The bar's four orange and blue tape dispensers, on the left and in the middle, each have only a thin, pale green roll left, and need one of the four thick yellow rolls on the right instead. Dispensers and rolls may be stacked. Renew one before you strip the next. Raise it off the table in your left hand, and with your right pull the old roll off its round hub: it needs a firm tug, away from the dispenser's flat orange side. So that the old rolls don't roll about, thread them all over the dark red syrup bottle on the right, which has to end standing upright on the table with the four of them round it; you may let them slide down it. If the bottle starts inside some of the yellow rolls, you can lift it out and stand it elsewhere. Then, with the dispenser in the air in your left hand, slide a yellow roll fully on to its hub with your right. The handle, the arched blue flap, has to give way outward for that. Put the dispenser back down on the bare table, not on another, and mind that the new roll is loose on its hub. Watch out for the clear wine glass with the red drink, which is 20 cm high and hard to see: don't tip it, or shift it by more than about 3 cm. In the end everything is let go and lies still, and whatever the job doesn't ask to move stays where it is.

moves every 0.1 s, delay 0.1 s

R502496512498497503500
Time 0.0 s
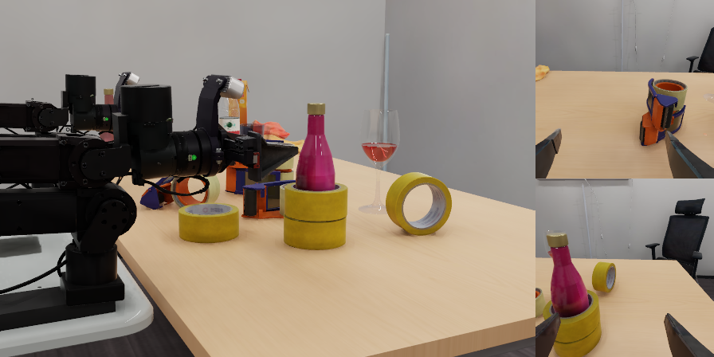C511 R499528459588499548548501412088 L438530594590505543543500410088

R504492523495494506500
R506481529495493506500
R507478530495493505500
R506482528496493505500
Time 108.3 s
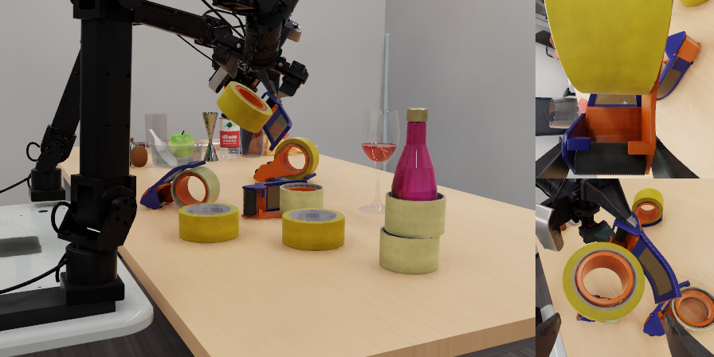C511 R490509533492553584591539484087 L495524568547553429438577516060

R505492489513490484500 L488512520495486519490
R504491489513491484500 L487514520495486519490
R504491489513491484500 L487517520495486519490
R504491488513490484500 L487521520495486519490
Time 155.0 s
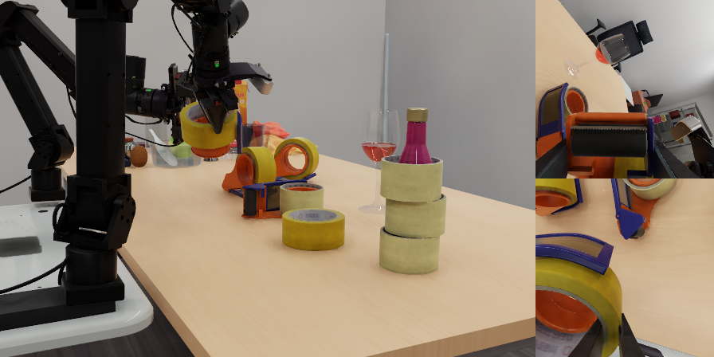C511 R472528519501590543538540417011 L471521551598511486503410456060

R499503500
hold
hold
hold
R500500499500500501522
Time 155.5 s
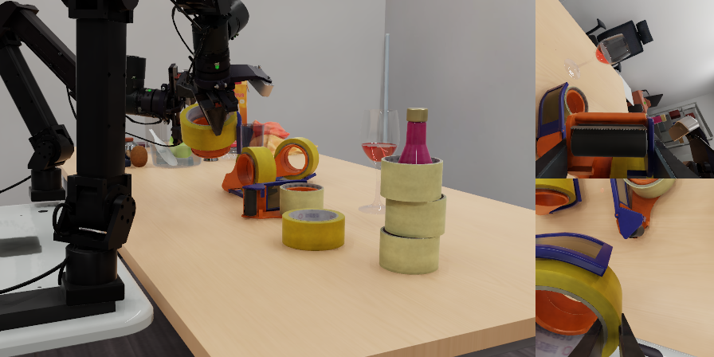C511 R472529519500590543538539416011 L471521551598511485503410456060

R500500499499500501522
R500500500499500500516
R502501498 L500498500
R502502497 L501492499499500497490
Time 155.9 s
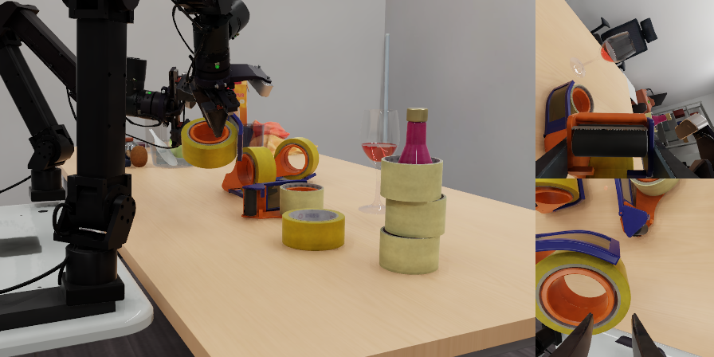C511 R471528520499590544538541417031 L470524551598513486506411455060

R501502497 L501493499
R501501498 L501494500
R500483490 L501496500
R500464482 L501498500
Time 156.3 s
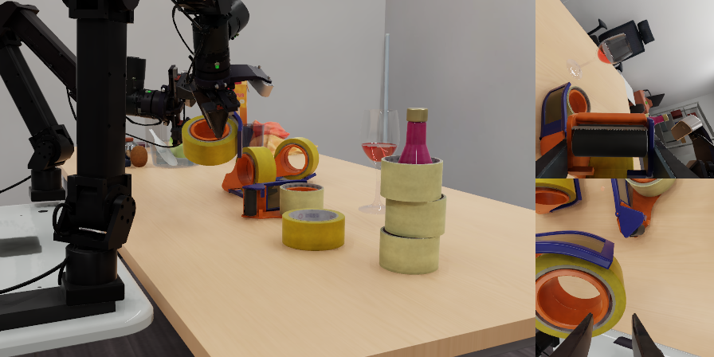C511 R471528519499591542538539416032 L470522551598511486504411455060

R500472485
R499489492
R499502497
hold
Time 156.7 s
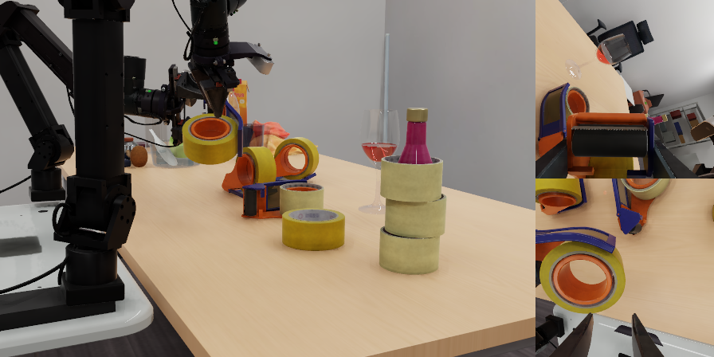C511 R472519515500590543538539416032 L471522551598511486504410456060

hold
hold
R500491494501498500540 L498501502498500505490
R501481488503497499540 L496502504496500509490
R502483486507492496540 L494506506494501516490
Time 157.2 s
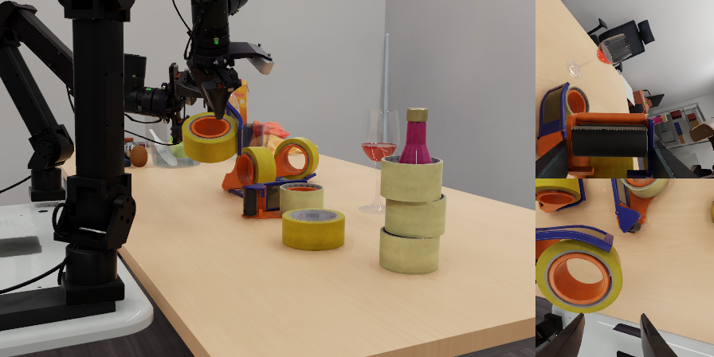C511 R472518514499590543539539417056 L470521551598513486506410457060

R503490488511487493523 L492511507493501520490
R503497491512484491510 L490515506492501523490
R504497494513483490500 L489516505492502523490
R504495495514483489500 L488517506491502523490
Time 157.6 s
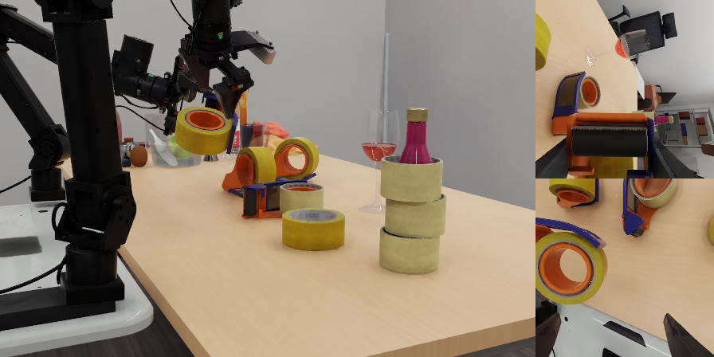C511 R473516508499585553554545428087 L469521554593532484525409466060

R504495495514482490500 L487516506491502523490
R503495494514482490500 L487517505491502523490
R503495494514482490500 L487518504491502524490
R502495494514482489500 L486520503491502524490
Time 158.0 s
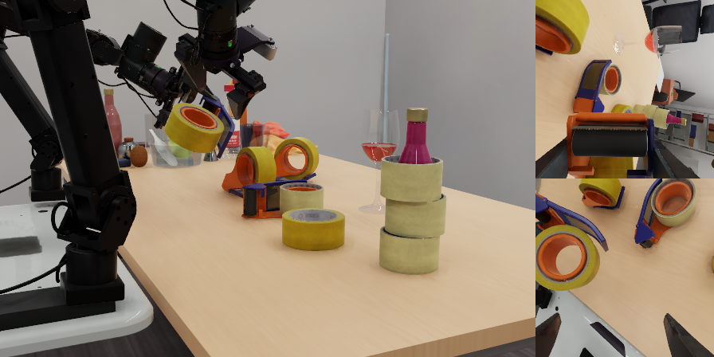C511 R475515504496576565571548449087 L466524558583552480547415475060

R502495494514482489500 L485520503490502523490
R502495493514482490500 L483521502490502524490
R502495493514482490500 L483521501490503524490
R501495493514482489500 L482522501489503524490
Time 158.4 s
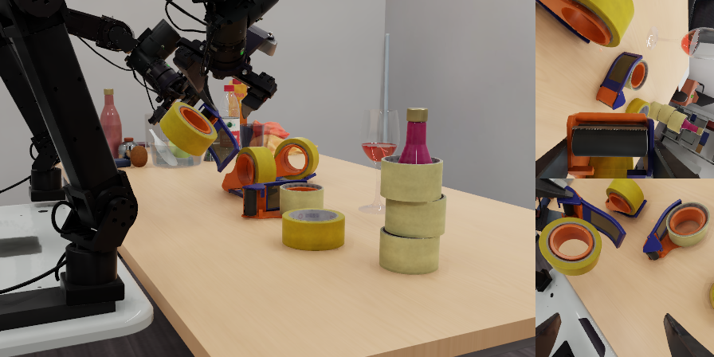C511 R477515500490565575585545472087 L463528561568569474567428484060

R500495493515482489500 L481523500489503523490
R500494493515481490500 L480523499489504523490
R500494492515481490500 L480523498488504524490
R499496491514481490500 L479523498487504524490
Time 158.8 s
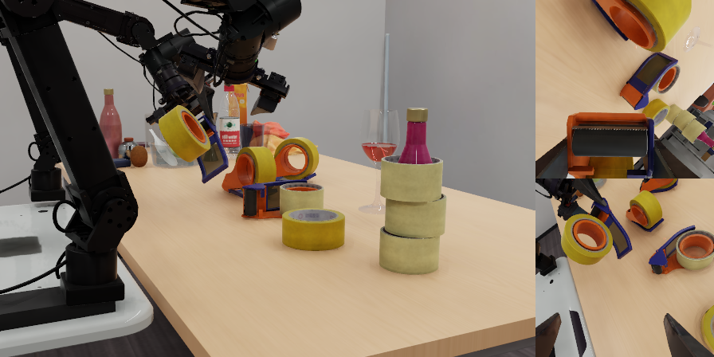C511 R478515497481554582593537498087 L461535565549581467583446490060

R499496491514482490500 L478523497487503524490
R499495491514482491500 L477523496486503524490
R498494490515482491500 L477524496486503524490
R496494494510488494500 L476524495485503524490
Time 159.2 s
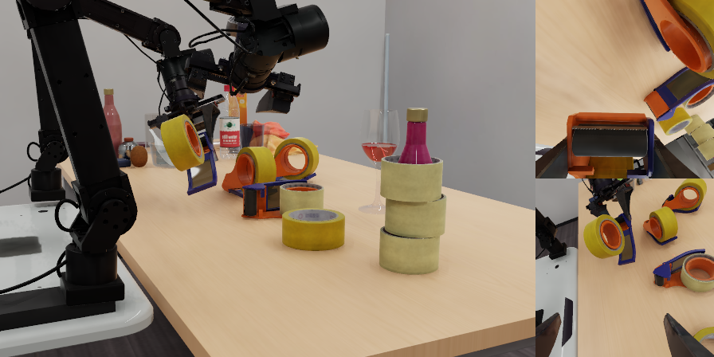C511 R480515493469544584594525522087 L458544568527587459594468494060

R495495498506494497500 L475523495485502524490
R497494501504498499500 L475526494485501524490
R498495501503499501500 L476526493485501522490
R498495501 L479515490487501517490
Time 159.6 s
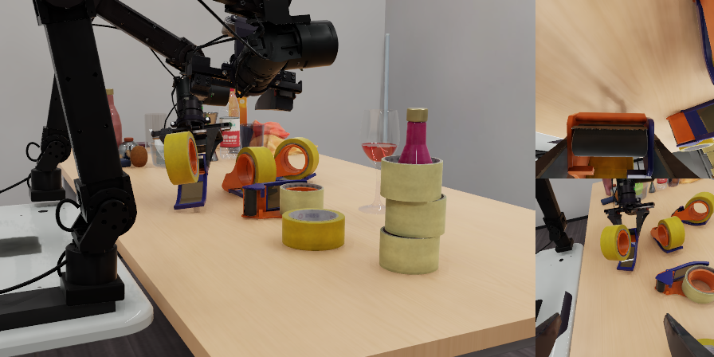C511 R480514491465541584594518530087 L455556571506587451599490496060

R498496501 L482510488489501511490
R499497501 L484509486491501508490
L484511487492500507490
L484509487492500507490
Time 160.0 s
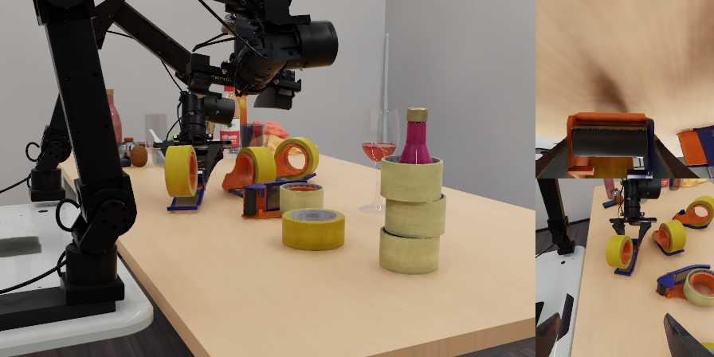C511 R479514492464540584593519531087 L454563572500585448600497495060

L484506487492500507490
L483504487492500507490
L483503487492500507490
L483504488493500507490
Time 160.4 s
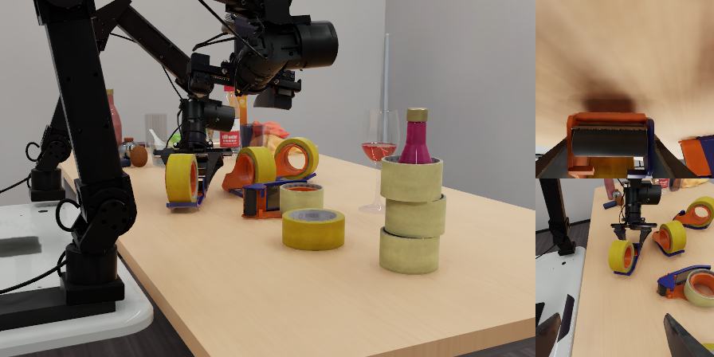C511 R479513492464539585593519531087 L454566571501585447600497496060

L483506490494501507490
L483508491495501507490
L483506492496501507490
L483504493497502507490
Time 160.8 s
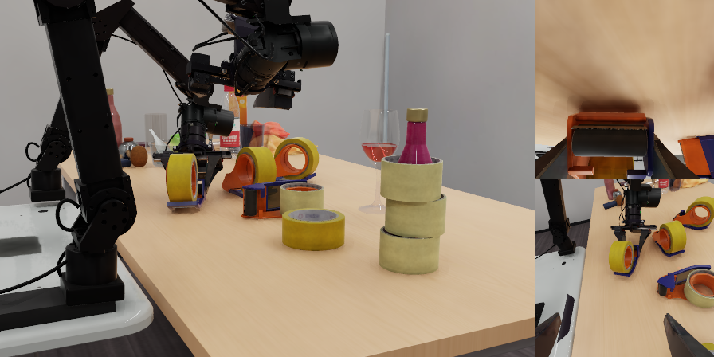C511 R479513492464539585593519531087 L454567571501583444600496497060

L483504493497502507490
L483504493497502507490
L483504493497502507490
L483504493497502507490
L484504494498502507490
L487503496499502506490
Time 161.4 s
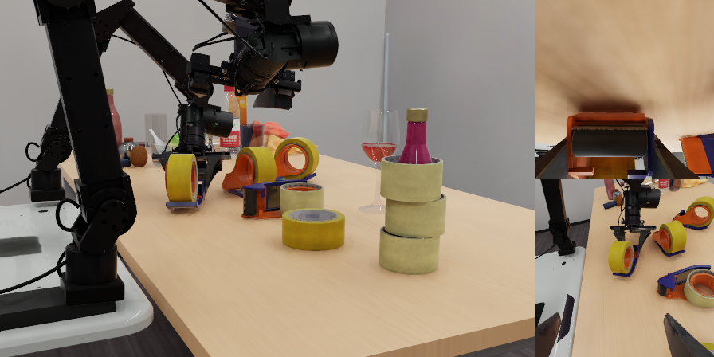C511 R479513492464539585593519531087 L454567570501582442600497497060

L489502498500501505490
L490502499500501505490
L492502500500501504490
L495502501
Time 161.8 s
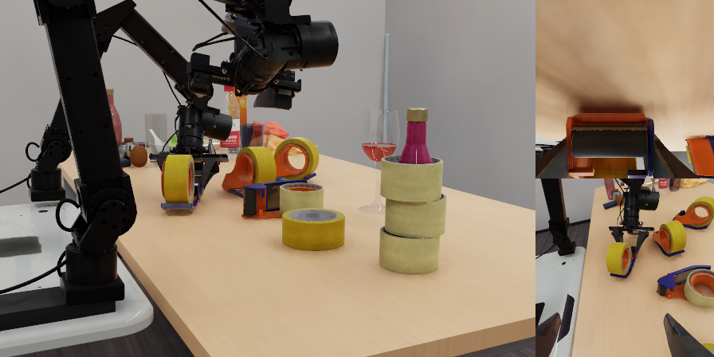C511 R479513492464539585593519531087 L452567568498581441600500496060

L496502501
L496501501
L496501501
L496502501
L496502501
L496501501
L496501501
L496502501
L495502501
L496501501501500502527
L496501501501500502527
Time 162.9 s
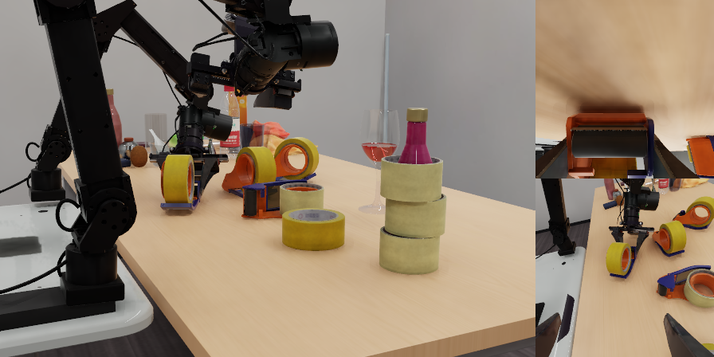C511 R479513492464539585593519531087 L452568568498581441600500496062

L497500501501500502522
L505495500499499498505
L505495500
L504496499
